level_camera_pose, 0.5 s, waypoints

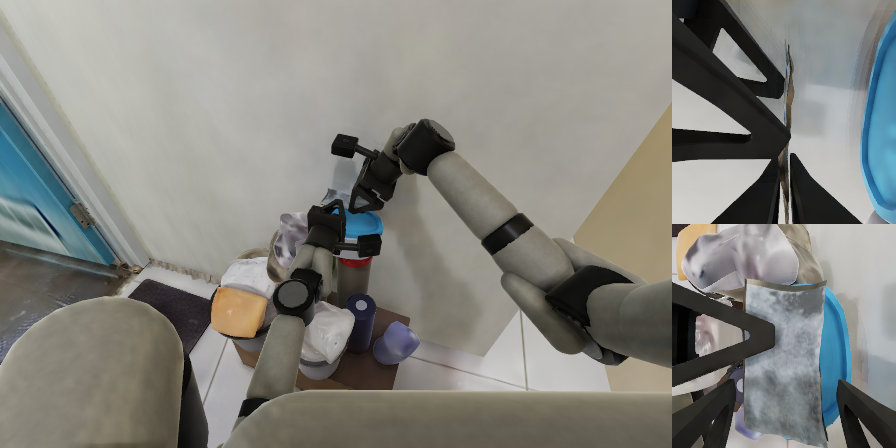R 49 457 519, -48 87 14, 29 0 96, 63. L 7 468 512, 29 0 96, -1 100 0, 6. Base. Camera 1122, 1 72 70, 100 -1 0
R512614380452587514529500596063 L502617378529500596499600500006 B500500500

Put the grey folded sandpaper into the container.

R519608379452585521527492596064 L502617378529500596499600500000
